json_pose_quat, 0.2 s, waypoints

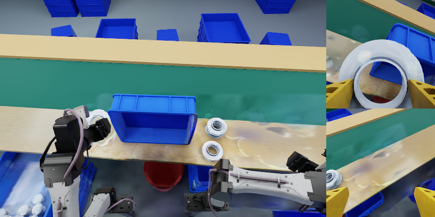R 62 -517 377, 71 -49 -51, -58 -81 -3, 82. L 228 231 371, 82 -4 -58, 16 -94 29, 68. Camera -116 -24 974, 57 -1 -82, -2 -100 -1
{"right": {"position": [0.062, -0.517, 0.377], "rotation": [0.138, 0.825, -0.274, 0.474], "gripper": 0.082}, "left": {"position": [0.228, 0.231, 0.371], "rotation": [0.095, 0.877, 0.138, 0.450], "gripper": 0.068}}

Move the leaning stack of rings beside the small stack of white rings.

{"right": {"rotation": [0.139, 0.825, -0.274, 0.474]}, "left": {"position": [0.215, 0.194, 0.367], "rotation": [0.113, 0.892, 0.067, 0.433], "gripper": 0.066}}
